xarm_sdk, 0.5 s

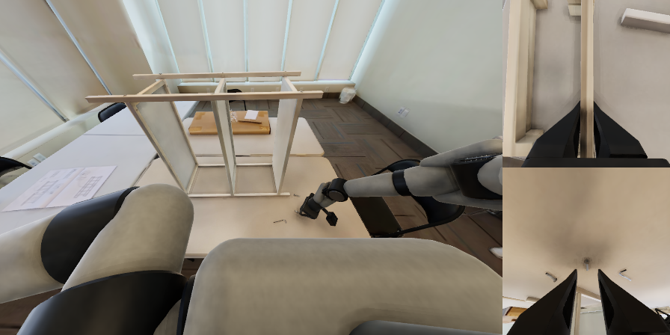R 389 -186 47, 17 22 -96, -80 60 -1, 33. L 329 563 17, 50 10 -86, 20 -98 1, 16. Base. Camera 65 60 678, 70 1 -71, 0 -100 0
right.set_servo_cartesian([389.1, -186.3, 47.1, -179.6, 15.9, -126.8])
right.set_gripper_position(310)
left.set_servo_cartesian([329.4, 563.3, 17.1, 179.5, -30.9, 11.9])
left.set_gripper_position(151)
base.move(0.0, 0.0, 0.0)

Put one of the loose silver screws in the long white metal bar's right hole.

right.set_servo_cartesian([386.8, -184.9, 45.3, -179.8, 15.6, -126.4])
right.set_gripper_position(308)
left.set_servo_cartesian([329.5, 563.4, 17.3, 179.5, -31.0, 11.9])
left.set_gripper_position(5)
